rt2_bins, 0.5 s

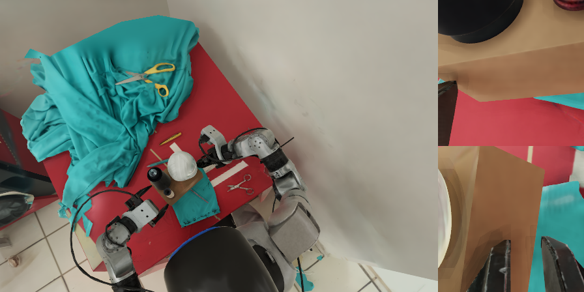R 269 -79 80, 32 71 -63, 23 -70 -67, 13. L 249 77 85, 30 -78 -55, -94 -14 -31, 65. Camera 81 -29 855, 25 -16 -96, -55 -83 0

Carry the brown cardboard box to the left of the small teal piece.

0 130 154 128 131 129 138 210 125 152 128 130 129 138 55
